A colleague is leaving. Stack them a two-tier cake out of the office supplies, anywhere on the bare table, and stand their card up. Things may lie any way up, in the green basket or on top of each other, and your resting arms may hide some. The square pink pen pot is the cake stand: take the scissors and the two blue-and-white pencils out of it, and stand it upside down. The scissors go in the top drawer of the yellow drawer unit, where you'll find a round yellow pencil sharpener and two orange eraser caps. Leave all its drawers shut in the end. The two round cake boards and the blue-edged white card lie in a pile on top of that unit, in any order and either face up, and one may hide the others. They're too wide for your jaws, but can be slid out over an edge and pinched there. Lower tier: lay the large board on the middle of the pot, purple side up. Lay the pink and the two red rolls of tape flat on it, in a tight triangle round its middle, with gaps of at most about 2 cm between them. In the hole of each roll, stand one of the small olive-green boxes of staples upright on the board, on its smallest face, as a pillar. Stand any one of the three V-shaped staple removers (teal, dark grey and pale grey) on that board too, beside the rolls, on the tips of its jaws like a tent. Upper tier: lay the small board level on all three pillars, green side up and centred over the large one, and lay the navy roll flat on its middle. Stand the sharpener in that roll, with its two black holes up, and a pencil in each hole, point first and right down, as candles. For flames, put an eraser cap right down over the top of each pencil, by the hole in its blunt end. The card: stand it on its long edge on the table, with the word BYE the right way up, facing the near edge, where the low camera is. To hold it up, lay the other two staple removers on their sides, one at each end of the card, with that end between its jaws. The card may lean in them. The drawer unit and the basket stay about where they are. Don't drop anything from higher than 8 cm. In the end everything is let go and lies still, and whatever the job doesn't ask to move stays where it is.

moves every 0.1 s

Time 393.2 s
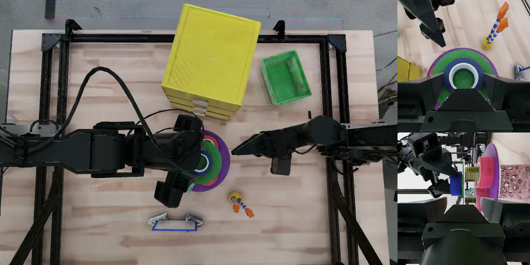C585 R523636249403500475500600500053 L504633242558580484473500404058

L501503499500500499518
L500501500500499500518
L499500500500500500514
hold
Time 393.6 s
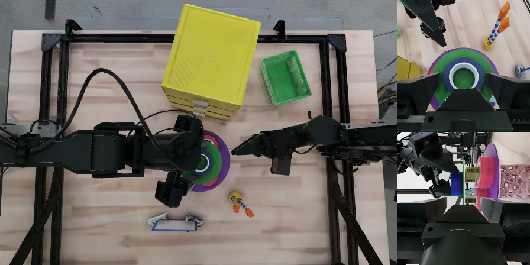C585 R523636249403500475500600500053 L504633242558580484474500404074

hold
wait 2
L497496501
L493491502
L491489503
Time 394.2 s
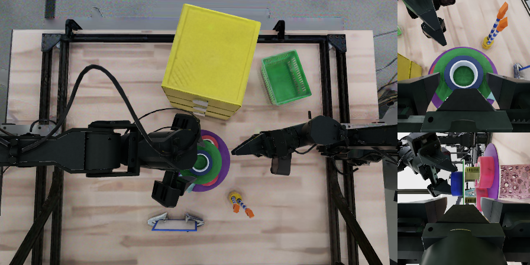C585 R523636249403500475500600500053 L502631243558580484474500404074

L492487502
L492487502
L492487502
L493487502
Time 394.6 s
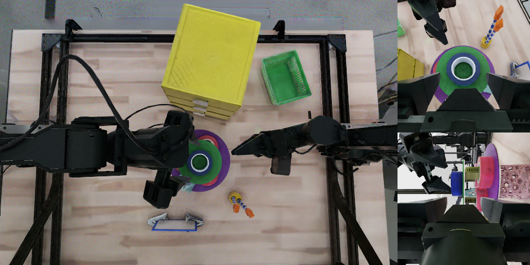C585 R523636249403500475500600500053 L499626244558580484474500404074

L495492502
L498491501500500500505
L500487500500500500505
L500487500
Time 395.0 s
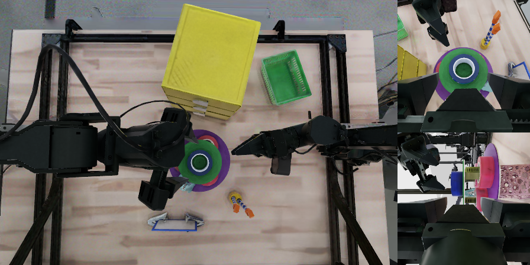C585 R523636249403500475500600500053 L498621244558580484474500404078

L500494500
hold
hold
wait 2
L494497501
